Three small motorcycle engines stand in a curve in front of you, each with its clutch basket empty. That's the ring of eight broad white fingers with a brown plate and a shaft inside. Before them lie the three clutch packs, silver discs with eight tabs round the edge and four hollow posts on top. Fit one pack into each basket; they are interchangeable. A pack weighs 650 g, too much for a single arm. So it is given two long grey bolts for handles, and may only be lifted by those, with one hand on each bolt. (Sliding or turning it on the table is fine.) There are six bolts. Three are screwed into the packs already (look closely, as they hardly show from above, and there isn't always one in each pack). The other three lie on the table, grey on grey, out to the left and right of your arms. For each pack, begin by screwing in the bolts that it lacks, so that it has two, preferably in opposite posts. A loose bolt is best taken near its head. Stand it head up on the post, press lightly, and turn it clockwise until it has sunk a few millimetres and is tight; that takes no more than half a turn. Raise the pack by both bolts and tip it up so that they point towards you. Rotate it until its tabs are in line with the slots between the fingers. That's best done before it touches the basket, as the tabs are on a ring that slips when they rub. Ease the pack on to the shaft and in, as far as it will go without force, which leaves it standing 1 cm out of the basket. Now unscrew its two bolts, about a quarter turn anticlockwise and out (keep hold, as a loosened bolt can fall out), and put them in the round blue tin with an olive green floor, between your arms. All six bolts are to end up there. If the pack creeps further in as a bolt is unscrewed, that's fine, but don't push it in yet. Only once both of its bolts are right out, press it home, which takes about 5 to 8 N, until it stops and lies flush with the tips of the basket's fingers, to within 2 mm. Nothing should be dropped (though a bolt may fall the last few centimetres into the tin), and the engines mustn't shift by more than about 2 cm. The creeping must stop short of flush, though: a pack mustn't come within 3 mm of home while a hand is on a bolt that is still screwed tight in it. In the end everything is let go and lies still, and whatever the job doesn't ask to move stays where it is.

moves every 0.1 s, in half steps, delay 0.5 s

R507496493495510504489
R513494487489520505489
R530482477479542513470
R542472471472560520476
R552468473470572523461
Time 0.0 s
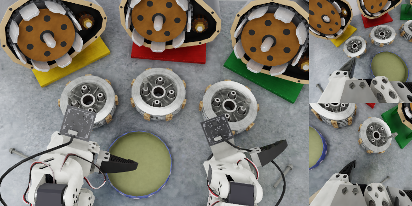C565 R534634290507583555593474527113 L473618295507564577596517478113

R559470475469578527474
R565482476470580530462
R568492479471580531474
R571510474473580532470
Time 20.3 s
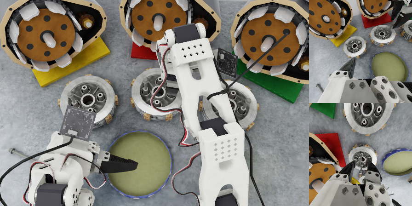C565 R508625318497599512483511402028 L473618295507564577596517478113

R497498498500498500483
R497500498500498500495
hold
hold
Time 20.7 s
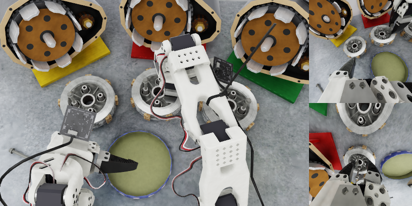C565 R508628316498599510485510402017 L473618295507564577596517478113

R497506498497512501496
R498512496494524501496
R495518497493554503496
R494520498493578503496
R494518501492588504496
R492516502492596504496
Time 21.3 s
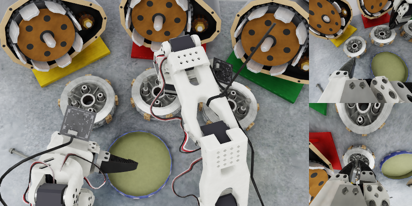C565 R508628315498600510484509402005 L473618295507564577596517478113

R495516504491598503496
R497516505491598503496
R498516506492598504507
R498516506492598504500
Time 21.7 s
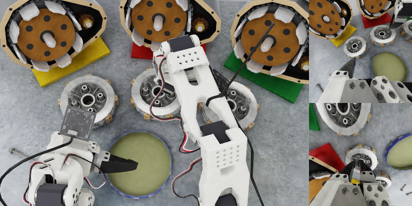C565 R506628316498599510445508417005 L473618295507564577596517478113

R504514508492600504500
R507514507491600503500
R509512508493600503500
R512512508495598504500
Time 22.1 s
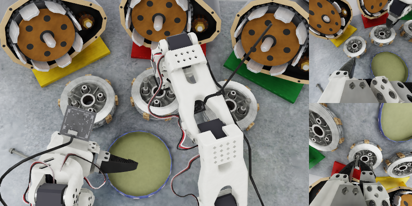C565 R505628319498599510404501474005 L473618295507564577596517478113

R513512506495598504500
R512512503493600503500
R515510503495600504500
R516510501495598504500
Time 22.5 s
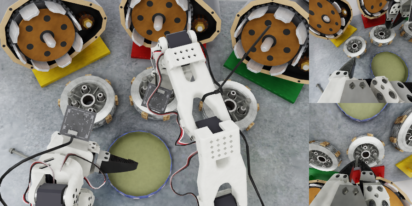C565 R506628322499600509411495545005 L473618295507564577596517478113

R515506503499594504500
R512500503501590506500
R510494507504564505500
R506490509508540506500
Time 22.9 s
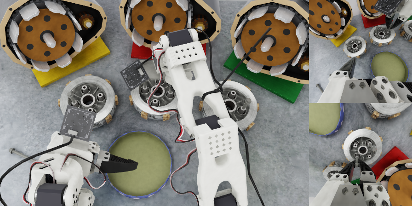C565 R509629324499600507471493595005 L473618295507564577596517478113

R505494506505522503500
R505496506504508501500
R505498503
R505500503
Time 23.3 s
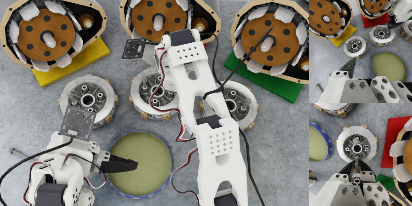C565 R511629323499600506529495596005 L473618295507564577596517478113

R504498505503504502500
R504496505504504501500
R504498505
R502500504
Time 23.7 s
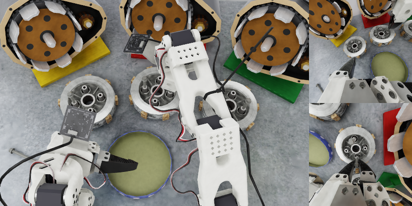C565 R511629323499600506536495593005 L473618295507564577596517478113

R503500502
R504502501
hold
hold
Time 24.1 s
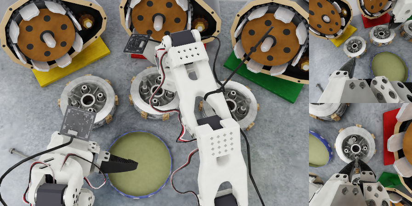C565 R511629323499600506536494593005 L473618295507564577596517478113

R502500501500502500526 L506494509504502498484
R502500501500502500526 L512490518506504495484
R497500498500498500519 L527486538511508488460
R492498494500496500505 L540482554516510484468
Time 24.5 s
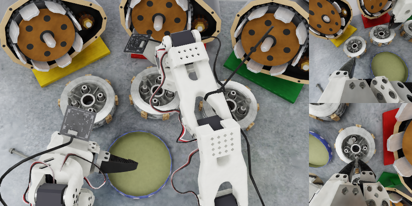C565 R511629323499600507536494593005 L473618295507564577596517478113

R489498488498494499500 L554492559517514482460
R487492487500492500500 L561500559516516480465
R487476487503494499500 L567512548515516479460
R489462485504494501500 L571518539513518477471
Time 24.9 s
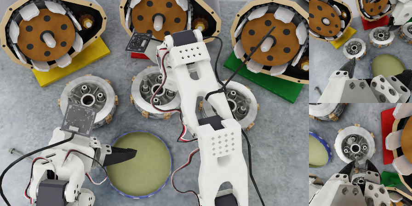C565 R512629323499600507538494592029 L476617299511560579596514476090

R490448493515502506500 L542514519506510487485
R496442499523512509500 L512504503
R501454503535530516500
R505468506544544528500
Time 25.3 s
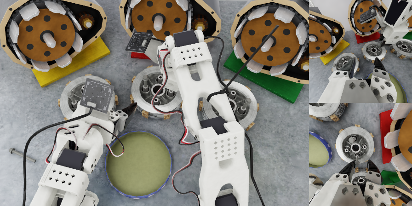C565 R511627323498599511537491592030 L487616311527546585595504468035

R514488490546552536494
R518498481547554544494 L503498499
R519510465549556553493
R524518454552554562500
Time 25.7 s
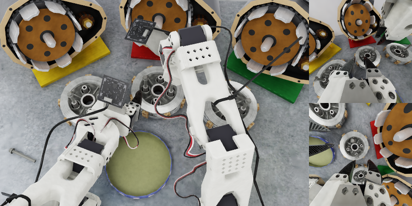C565 R511615324493595531549476584030 L492618313533543584593500464021

R526530440555552569500
R529538430558550578500
R518534445541532557500
R509528462522516535500
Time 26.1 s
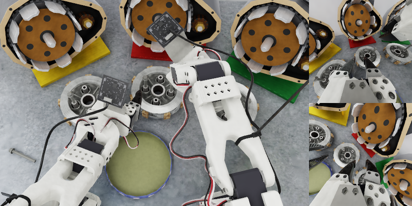C565 R515612323486575565582472550024 L492618313533543584593500464021

R501518481505504511500
R496506495
R495504497
R495504497
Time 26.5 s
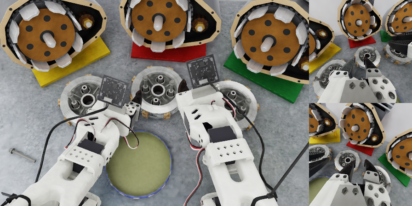C565 R519615315485545588598496519023 L492618313533543584593500464021

R495504497
R495504497
R497504498
R497504498
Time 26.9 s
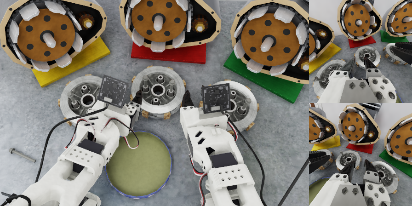C565 R520617313485541590599500517023 L492618313533543584593500464021

R498504499
hold
hold
R495502504493498500500 L502502504496500502500
R491506506487498498500 L502508504489500505500
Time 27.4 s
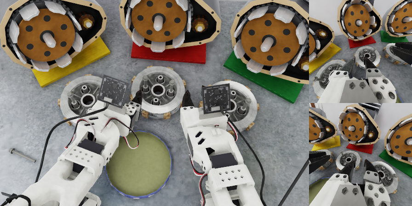C565 R520617313485541590599500517023 L492618313533543584593500464021

R487510513475494495500 L506510509477500509500
R482514519464494492500 L508514513468502512500
R478520521458492491500 L511512515467502513500
R473522522456492490500 L513516513463504516500
R476526520462492491500 L509514511468502515500
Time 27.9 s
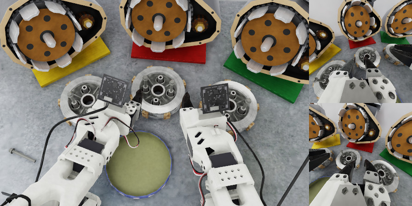C565 R519618313484546587598500518023 L493618314533544584593500464021

R479526520471494492500 L507510507476502510500
R486524520483496496500 L507510507485502507500
R491520520 L508508510493500503500
R493518517 L506512509
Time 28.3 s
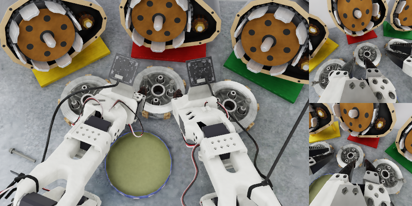C565 R515623317484571568597500523023 L495621316528567569593500462021

R494516515 L505514506
R498512513500502500483 L507518507499502502500
R505508511500504500483 L508516513
R505502506502504501490 L508520513
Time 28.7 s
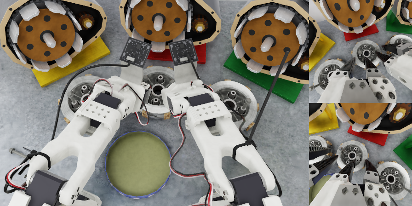C565 R512628320485581557597500525023 L496623319526575561592499462021

R504498505 L507520515
R503498507 L505520513
R501498506 L504516512
R501498503 L503510507499500502485
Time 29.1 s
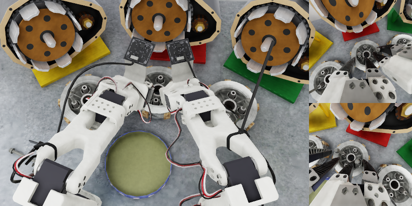C565 R513631322486581557597500525005 L497626320526576560592499461021

L501504503500500500485
R501498506502502501495 L499502502500500500486
R501498506502502501495 L496502502499500502495
hold
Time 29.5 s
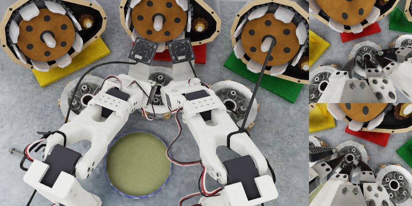C565 R513631322486581557597500525005 L499629323526576560592499461021

R501498503
hold
hold
hold
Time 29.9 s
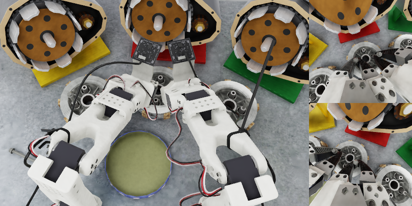C565 R513631322486581557597500524004 L500630323527575560592499460004

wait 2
R501494503 L500496500
R501490503503500499496 L500492500
R499484504504500501496 L501484503501500498497
R499478504506500502496 L501482503503500499497
R500474507509500501496 L503474507506500499497
R499466509512500503496 L504466508508502498497
R500468510512500503496 L504470508509502497497
R503474509511502502496 L503474509511502498497
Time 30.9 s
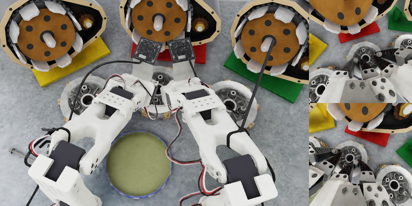C565 R513631322486581556597500524004 L500630323527576559592499460004

R502474511511502502496 L503474509512502496497
R502474511511502502496 L503474509511500495497
R502474511512502503496 L503474509509500497497
R502474511511502502496 L503474509509500497497
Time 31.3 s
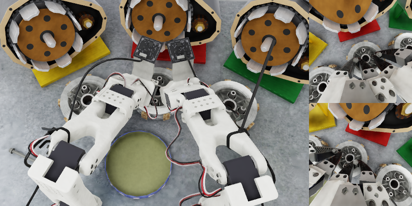C565 R512631321486582555597500525004 L500629322525579556591499460004

R500480510511500502496 L502480508509500497497
R500488507507500500496 L501488506507500497497
R499490504 L502492504
R501494503 L502494504
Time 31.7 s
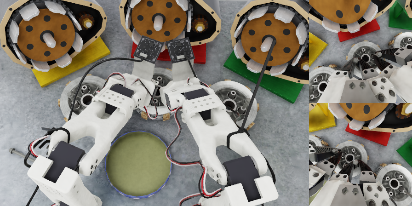C565 R512630321486582555597500525004 L500629322526578557591500459004

R499496504 L501496503
R499496502
hold
R500498500503498499496 L500498500
